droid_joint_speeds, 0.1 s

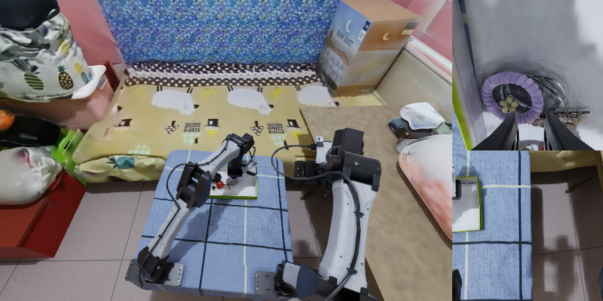R joints -14 76 99 -84 -6 -12, 273 -277 328, 49 -1 -87, 0 -100 1, 98. L joints -32 147 137 -79 -1 55, 423 -33 49, 3 0 -100, -100 -4 -3, 21. Camera -93 -17 869, 63 3 -78, 8 -100 2

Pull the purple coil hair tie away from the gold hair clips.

[0.00, 0.00, 0.00, 0.00, 0.00, 0.00, 0.00, 0.01, -0.04, -0.09, 0.08, 0.03, 0.01, 0.79]
